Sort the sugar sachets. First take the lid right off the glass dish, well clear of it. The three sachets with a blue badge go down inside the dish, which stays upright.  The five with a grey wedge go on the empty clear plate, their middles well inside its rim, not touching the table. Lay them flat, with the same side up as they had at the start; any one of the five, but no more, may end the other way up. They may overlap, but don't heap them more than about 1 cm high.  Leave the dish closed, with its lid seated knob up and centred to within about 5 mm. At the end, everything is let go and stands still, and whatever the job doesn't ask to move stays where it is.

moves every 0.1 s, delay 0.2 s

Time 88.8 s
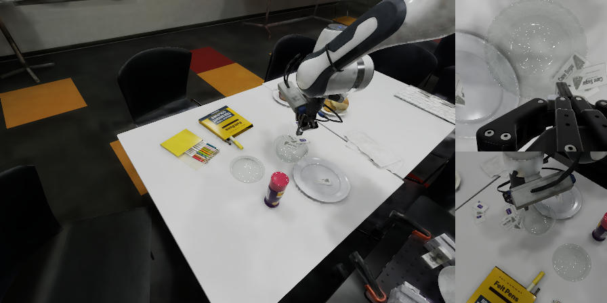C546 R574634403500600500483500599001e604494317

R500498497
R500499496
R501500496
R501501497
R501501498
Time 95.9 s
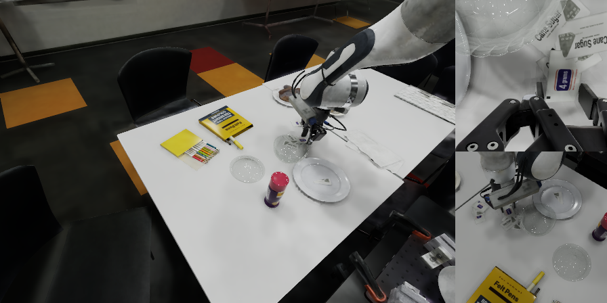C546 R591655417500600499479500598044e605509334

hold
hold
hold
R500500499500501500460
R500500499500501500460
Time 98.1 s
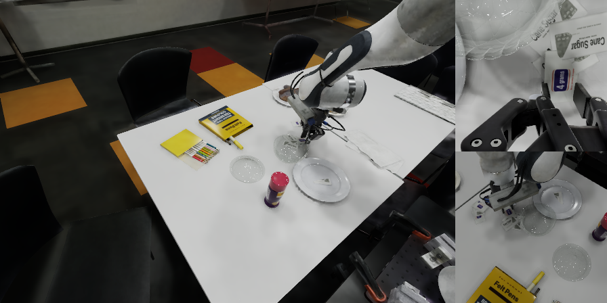C546 R590655417500600500479500598033e604510334

R501498499
hold
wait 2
R499498501
hold
hold
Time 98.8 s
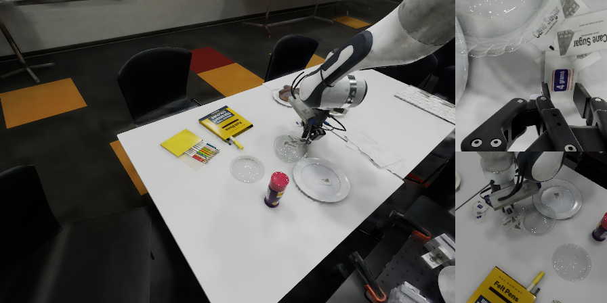C546 R591655417500600500479500598033e605509333

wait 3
R501497500
R502494500
R504493501
R506494501
R506495500
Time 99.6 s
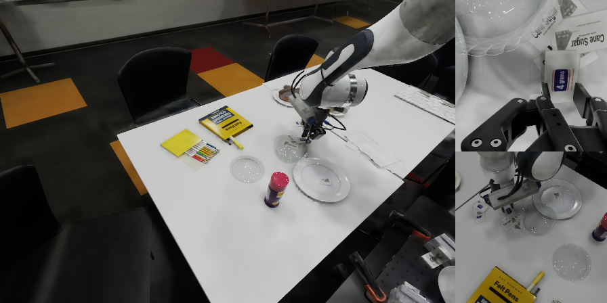C546 R591654417500600500479500598033e605509333

R506496500
R505493499
R504490500
R503483499
R503478499
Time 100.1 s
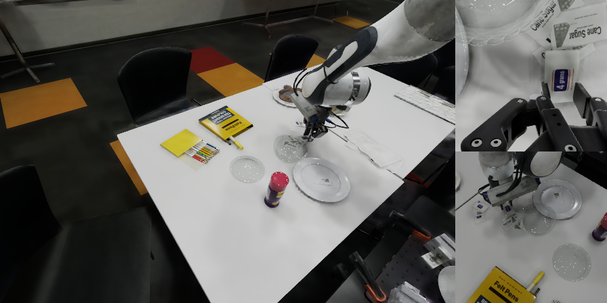C546 R592652418500600501480499598033e606507333

R502472497
R501468496
R489460484
R478454472
R460459454
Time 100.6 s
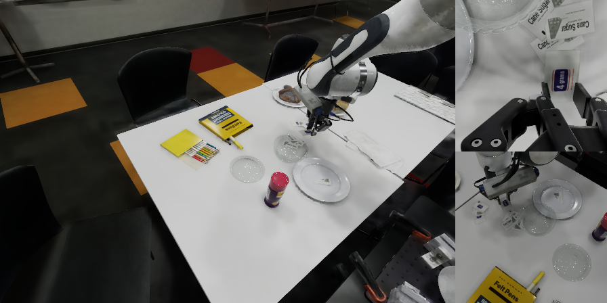C546 R593644419500600501479499598033e607502329

R449466440
R448478437
R454487440
R470500458
R483509475
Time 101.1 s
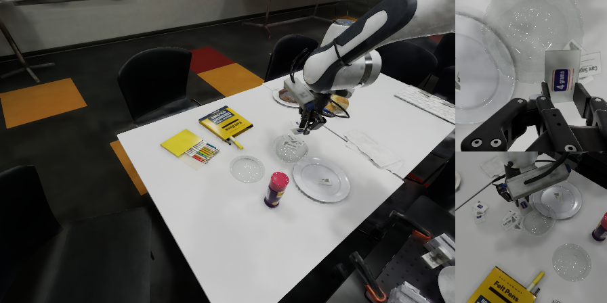C546 R576632402500600500479500598033e607492317

R495509491
R500507500
R499503505
R498501507
R497501507
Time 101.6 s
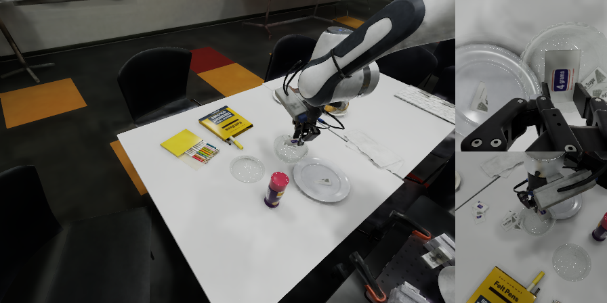C546 R571633391501600499478501598033e605490312

R497501507
R498501506
R498501505
R498502504
R497502503
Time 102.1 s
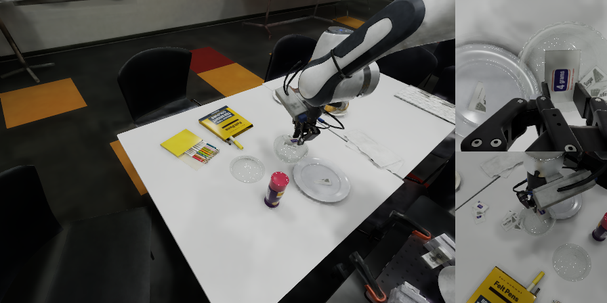C546 R571633392501600500479500598033e605490312

R497502502
R497503501
R498503501
R499502501
hold
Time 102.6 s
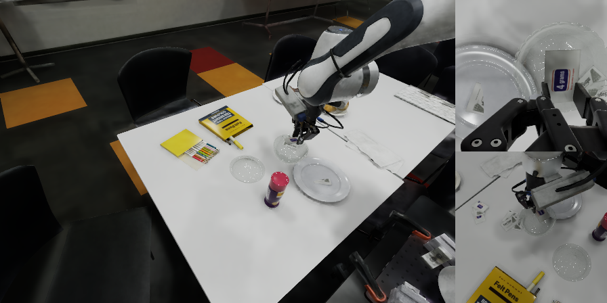C546 R570633393500600500480500598033e605490312

hold
hold
hold
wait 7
R499509500
R497519501
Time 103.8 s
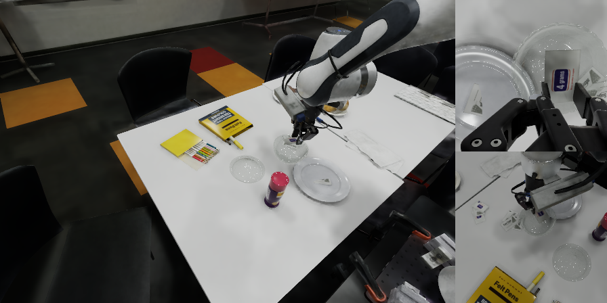C546 R570634394500600500479500598033e604491313

R497531502
R497540504
R498541506
R499539507
R499529507
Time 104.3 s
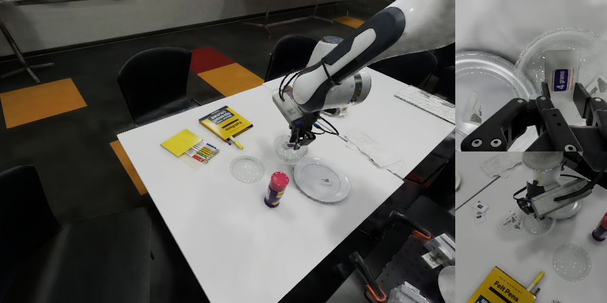C546 R569642392500600498479501598033e602495316

R499519507
R498510506
R498505506
R499502505
R499502504
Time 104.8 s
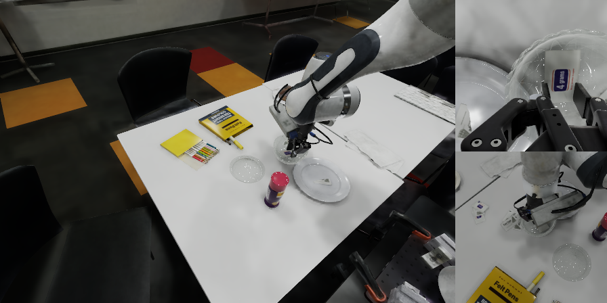C546 R569649393500600498479502598033e599500319

R500502503
R500503503
R500503502
R500503502
R500502501
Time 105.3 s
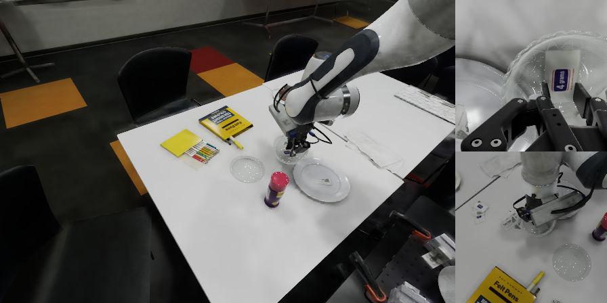C546 R569649394500600499479501598033e598500320

hold
hold
hold
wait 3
R500499500500500500514
R501499500500500500512
